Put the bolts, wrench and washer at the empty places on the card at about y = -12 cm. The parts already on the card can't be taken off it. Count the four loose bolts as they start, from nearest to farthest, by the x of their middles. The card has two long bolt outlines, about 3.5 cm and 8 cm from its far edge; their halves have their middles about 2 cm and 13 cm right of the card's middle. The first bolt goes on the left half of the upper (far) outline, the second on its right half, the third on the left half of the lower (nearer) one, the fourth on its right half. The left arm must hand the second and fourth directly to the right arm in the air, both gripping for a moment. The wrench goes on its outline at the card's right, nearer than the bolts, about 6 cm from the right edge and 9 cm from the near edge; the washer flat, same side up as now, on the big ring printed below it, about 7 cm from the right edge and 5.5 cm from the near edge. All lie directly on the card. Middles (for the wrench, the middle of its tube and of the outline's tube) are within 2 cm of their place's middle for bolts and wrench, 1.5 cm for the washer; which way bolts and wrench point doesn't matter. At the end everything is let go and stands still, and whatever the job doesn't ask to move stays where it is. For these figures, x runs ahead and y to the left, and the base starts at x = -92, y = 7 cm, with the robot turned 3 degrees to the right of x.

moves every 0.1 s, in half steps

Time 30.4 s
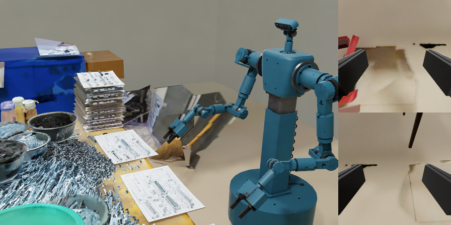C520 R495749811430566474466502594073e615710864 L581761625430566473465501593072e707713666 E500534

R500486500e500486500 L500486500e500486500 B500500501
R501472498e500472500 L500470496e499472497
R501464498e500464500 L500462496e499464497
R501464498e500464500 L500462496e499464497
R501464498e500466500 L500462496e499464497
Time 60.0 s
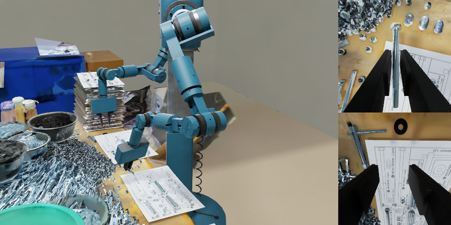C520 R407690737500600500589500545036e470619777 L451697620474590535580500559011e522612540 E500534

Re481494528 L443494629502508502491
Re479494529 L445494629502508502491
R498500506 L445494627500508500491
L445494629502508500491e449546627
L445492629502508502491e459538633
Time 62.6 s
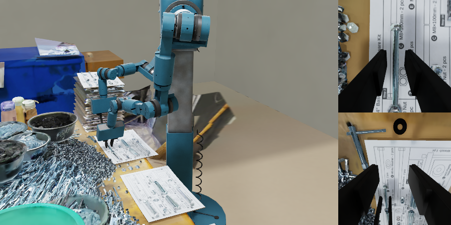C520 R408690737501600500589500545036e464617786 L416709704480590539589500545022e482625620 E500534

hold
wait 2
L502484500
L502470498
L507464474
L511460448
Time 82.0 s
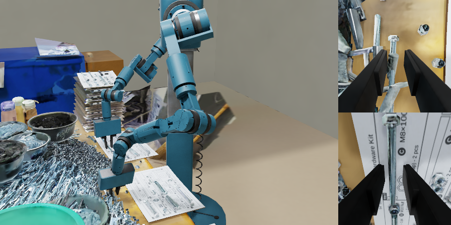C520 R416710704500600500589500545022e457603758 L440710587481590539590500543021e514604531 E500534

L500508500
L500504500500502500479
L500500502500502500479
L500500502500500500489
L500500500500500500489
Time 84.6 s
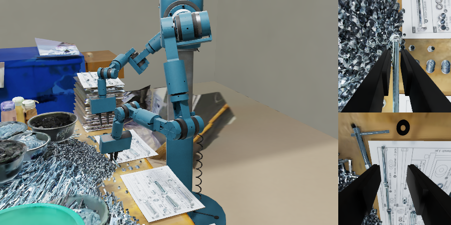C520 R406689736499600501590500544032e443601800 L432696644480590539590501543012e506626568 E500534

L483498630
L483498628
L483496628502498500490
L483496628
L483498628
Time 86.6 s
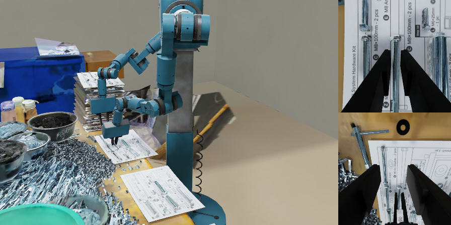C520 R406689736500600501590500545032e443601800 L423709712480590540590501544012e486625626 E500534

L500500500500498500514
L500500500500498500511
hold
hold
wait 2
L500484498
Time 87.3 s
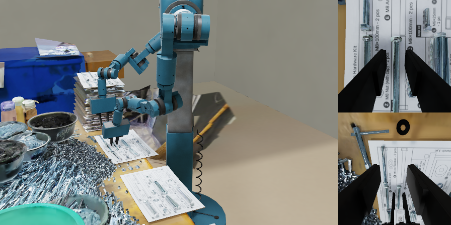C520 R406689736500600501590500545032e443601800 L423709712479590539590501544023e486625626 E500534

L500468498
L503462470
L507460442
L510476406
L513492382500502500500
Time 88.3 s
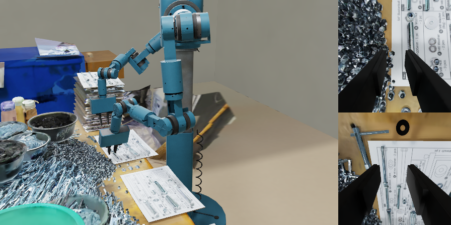C520 R406689737500600501590500544032e443601800 L428699662480589540590500544023e500629583 E500534

L513500368
L513498368
L513498368
L513498368
L513498366
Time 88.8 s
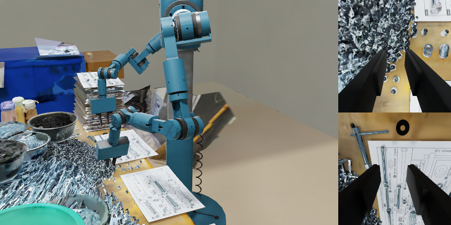C520 R406689737500600501590500544032e443601800 L431698627480589540590500543023e506619553 E500534

L513496366498502498500
L515496366
L513498368
L513500368
L513508386
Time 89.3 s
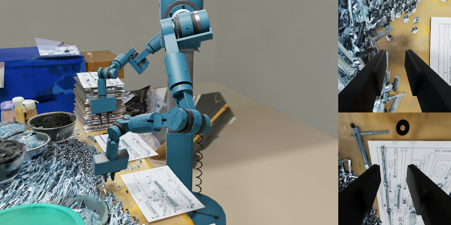C520 R406689737500600501590500544032e443601800 L434698593481589541591500542023e509602530 E500534

L510516404
L507526440
L503532470
L502526490
L500518498
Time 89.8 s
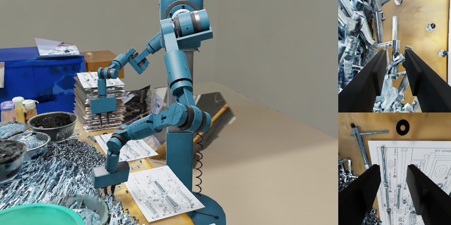C520 R406689736500600501590500544032e443601800 L436704581482590540591500542023e509597525 E500534

L500508502
hold
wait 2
L498504502500502500500
L496510504500504502500
L494512502
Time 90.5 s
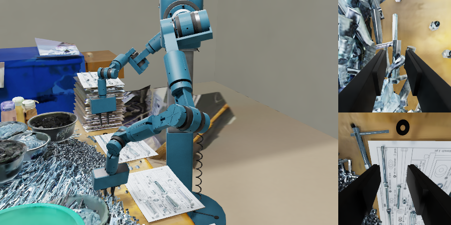C520 R406689736500600501590500544032e443601800 L435707582482590540591501541023e508598527 E500534

L496514502500502500500
L498514502
L498514502
L500512502
L500508500
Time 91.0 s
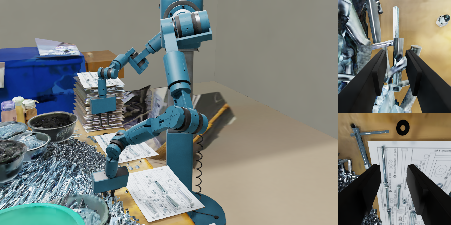C520 R406689736500600501590500544032e443601800 L435711582482590540592501540023e507600528 E500534

L500504500500500500477
L500500500500500500477
L500498500500500500489
L500498500500500500489
L500500500500500500489
L502482500
L500460500
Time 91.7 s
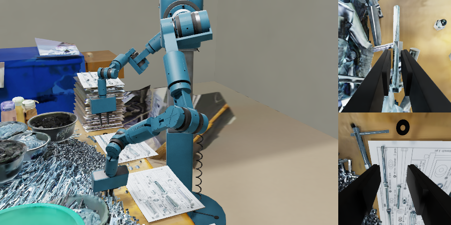C520 R406689736500600501590500544032e443601800 L435708583482590540592501540012e507600528 E500534

L500456498
L500456498
L500474500
L500494500
hold
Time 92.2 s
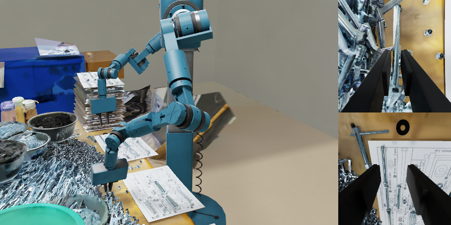C520 R406689736500600501590500544032e443601800 L435701582482590540592501540012e508596525 E500534

hold
R502500496 L498486514
R504500490 L497476528
R508502482 L497470562
R511506476 L494466592
R513508464 L493478612
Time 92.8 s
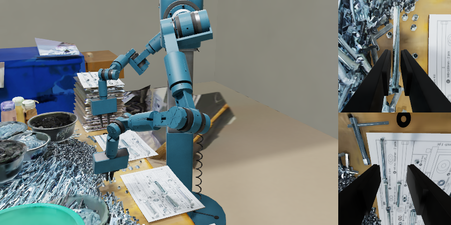C520 R408690732500600501589500545032e444601796 L434695597482590539592501540012e509603531 E500534

R515508458 L493490622
R519508452 L495496630502498500490
R519510446498500500500 L495498630
R519510448 L495498632502498500490
R519510454 L495498632
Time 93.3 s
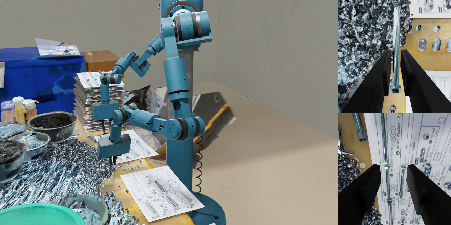C520 R413693719500600500589500545032e446602785 L433695631482590539591501542012e506620555 E500534

R517508460 L495498632502498500490
R515508464 L493498630
R513508470 L495498630e480530602
R513506474 L495496630502498500490
R510506480 L495498626
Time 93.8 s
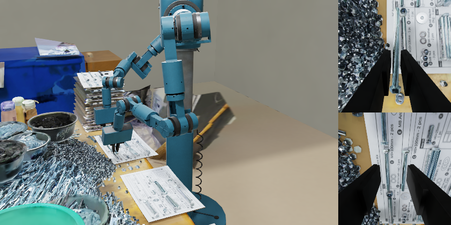C520 R417696711500600500589500545032e448603777 L432695666481590539590500543012e501630584 E500534

R508504484 L495498626502498500490
R506502488 L487496610e493506610
R504502490 L480496596e490500600
R502502492 L476496579
R502502494 L472496563
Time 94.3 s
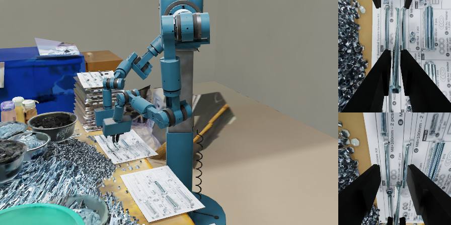C520 R418696708500600500589500545032e449603774 L427695691481590539590500544012e496631608 E500534

L479498543
L485498528
L492498514
L498498504
hold
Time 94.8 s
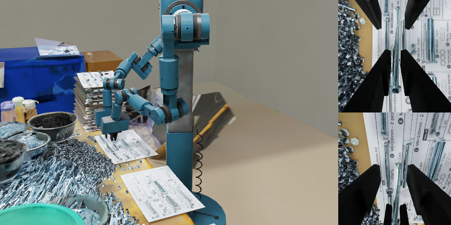C520 R418697708500600500589500545032e449603774 L425695696481590540590500544012e493629613 E500534

hold
R500498502500502500468
R500498500500500500468
R500500500500500500481
R500500500500500500493
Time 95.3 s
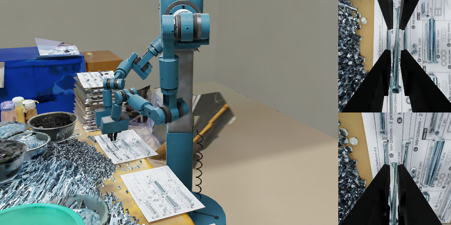C520 R418697708500600500590500544009e449603774 L424695696480590539589500545012e493629613 E500534

R500498500500500500493
R500498502500502500493
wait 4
L500498500500500500514
L500498500500500500514
L500500500500498500507
hold
hold
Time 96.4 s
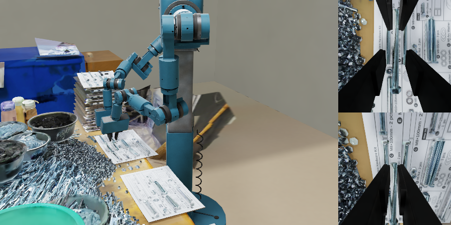C520 R418697708500600500590500544009e449603774 L424695696480590539590500544025e493630613 E500534

hold
L504488490
L508478480
R492502518 L521474452
R481504538 L534470429
R472508573502500500493 L542486405
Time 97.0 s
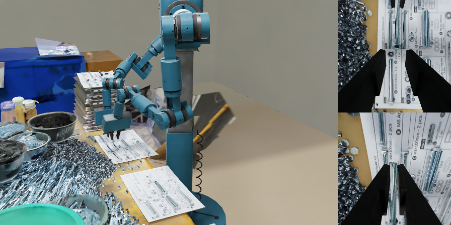C520 R417697712500600500590500544009e448603777 L428689687480590540589500545025e497631605 E500534

R466512601504498502493 L547498389
R471520611508500504493 L549504383e570502408
R481522610510500504493 L549508387e568494410
R488530580506500502493 L536508419
R491538554 L523504447
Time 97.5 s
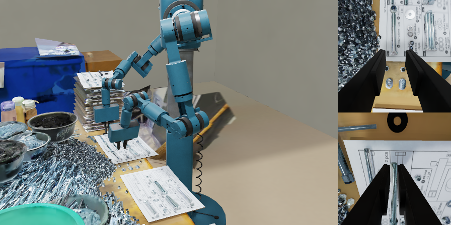C520 R409704739497600505590500544009e448605796 L441690658480590539589500545025e513631581 E500534

R495532526 L511502474
R500526510e514512490 L502502492
R502516502e512510488
R502508500
hold
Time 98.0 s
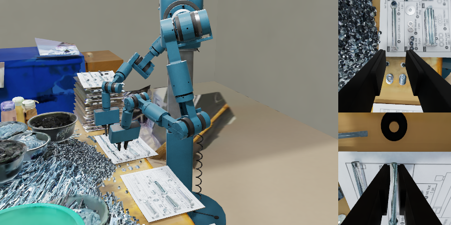C520 R409709742497600506590500544009e450607796 L442690656480590539589500545025e514631579 E500534

hold
hold
hold
R500500500502500500514
R500500498502500500514
R500500498500498500507
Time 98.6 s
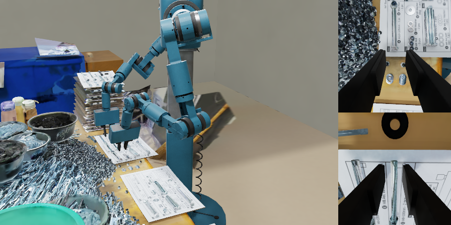C520 R409709741497600506590500544021e450607795 L442690656480590539589500545025e514631579 E500534

hold
hold
hold
R500486498
R500472498
R476460491494498504500
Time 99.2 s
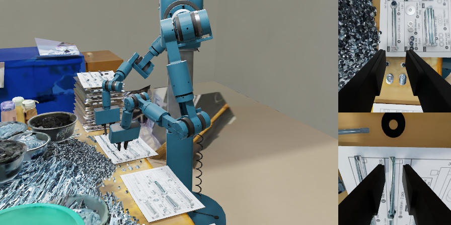C520 R409705740497600505589500546021e449606796 L442690656480590539589500545025e514631579 E500534

R452452487490496508500
R424464478488492512500
R403478470486490514500
R415496476490494508500
R430510478494496504500e491490444
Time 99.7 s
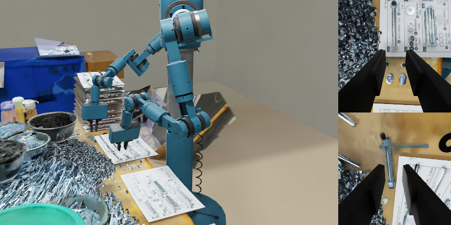C520 R390700735489599495586513550021e444601795 L442690656480590539589500545025e514631579 E500534

R460522485e503498448
R486530492
R494522498
R500516498
R500508500
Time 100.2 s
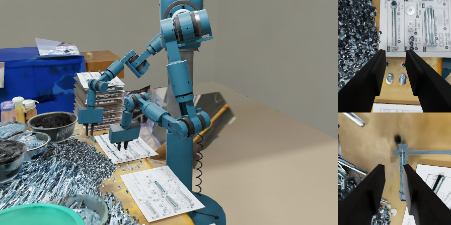C520 R383705733487599493585514550021e445601785 L442690656480590539589500545025e514631579 E500534

hold
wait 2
R502500500
R502502502
R502504502
R502504502
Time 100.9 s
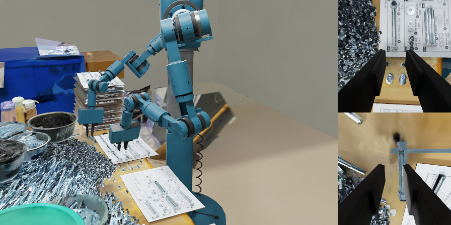C520 R384706733487599493585514551021e445602785 L442690656480590539589500545025e514631579 E500534

R502502504
R502502504
R504504502
R504504502
R502504502
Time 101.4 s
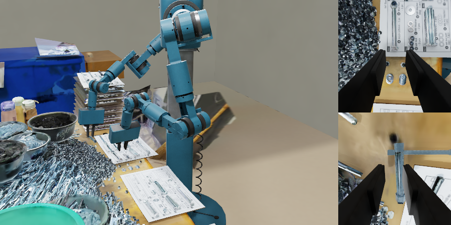C520 R385707734488599493585514551021e445602785 L442690656480590539589500545025e514631579 E500534

R502504502
R502502502
R502502504500498500500
R502502502
hold
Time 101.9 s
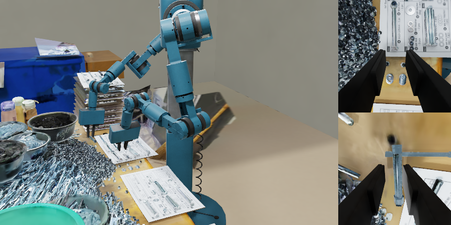C520 R385708735488599493585514551021e446602786 L442690656480590539589500545025e514631579 E500534

R498500498
R496500498
R496500498
R496500496
R496498496
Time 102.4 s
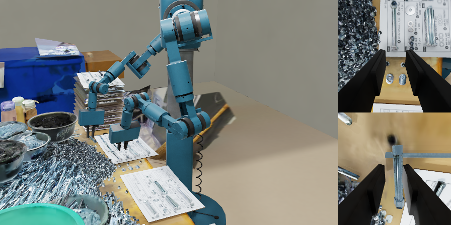C520 R384708734488599493585514551021e446602784 L442690656480590539589500545025e514631579 E500534

R496498496
R496500498
R498502500
R500502500
hold
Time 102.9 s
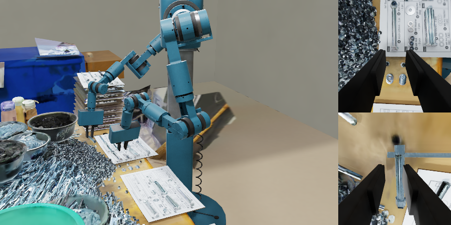C520 R383708734488599493585514551022e446602783 L442690656480590539589500545025e514631579 E500534

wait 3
R500498500
R500496500
R498496498
R496498498
hold
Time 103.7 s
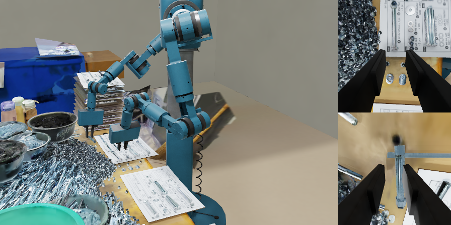C520 R383708734488599493585514551022e446602782 L442690656480590539589500545025e514631579 E500534

R500502498
R500504500
R502504502
R502504500
R500504500
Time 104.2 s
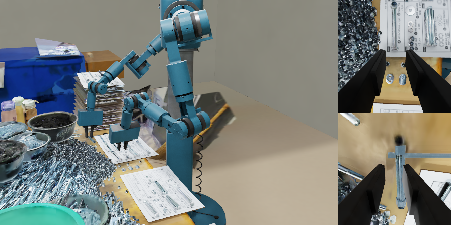C520 R383708734487599493585514551022e446601781 L441690656480590539589500545025e514631579 E500534

R500500500
R500500500
R500500500
R502496500
R502496502
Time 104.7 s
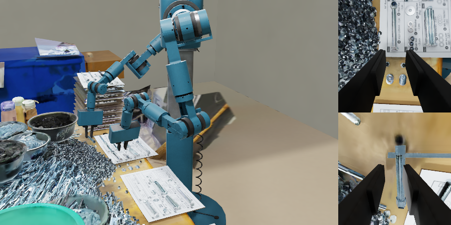C520 R383708733487599493584515552022e446601781 L441690656480590539590500545025e514631579 E500534

hold
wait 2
R500498500
R500496500
R498496500
R496498498
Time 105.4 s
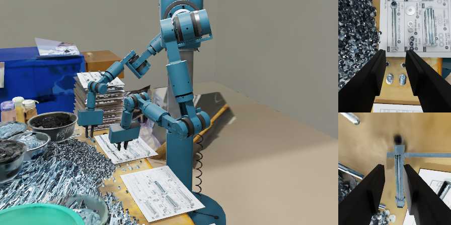C520 R383708734487599493584514552022e446601782 L441690656480590539589500545025e514631579 E500534

R498498496
R500500496
R500502500
R500504500
R500500500
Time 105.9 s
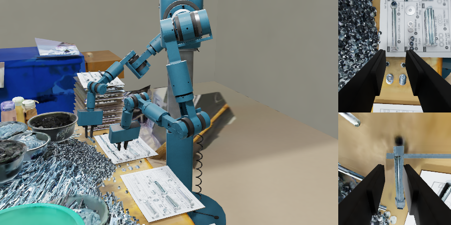C520 R382708734487599493585514551022e446601781 L441690656480590539589500545025e514631579 E500534

R500500500
hold
hold
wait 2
R502498500
R504498502500496500500
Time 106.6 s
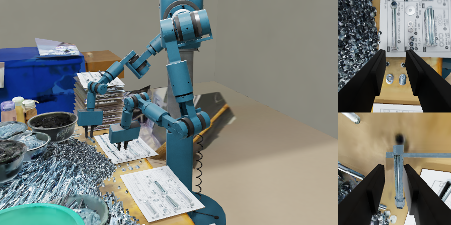C520 R383708733487599493584515552022e446601781 L441690656480590539589500545025e514631579 E500534

R504498502500494500500
R504496502500496500500
R502496502500496498500
R502500502
R500502500
